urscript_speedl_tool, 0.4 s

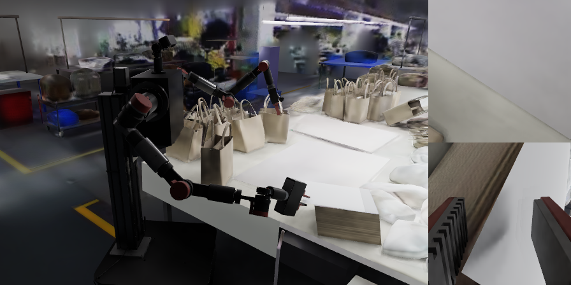R 379 678 1156, 70 46 55, 36 -89 29, 28. L 388 482 1873, 31 95 -5, -12 -2 -99, 70. Camera 821, 0 34 94, 100 0 0

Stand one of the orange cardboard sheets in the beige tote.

speedl(in_tool([-0.001, 0.008, 0.002, -0.03, 0.00, 0.00]), a=5) # right
rq_move(255) # right
speedl(in_tool([0.000, 0.000, 0.000, 0.00, 0.00, 0.00]), a=5) # left
rq_move(0) # left
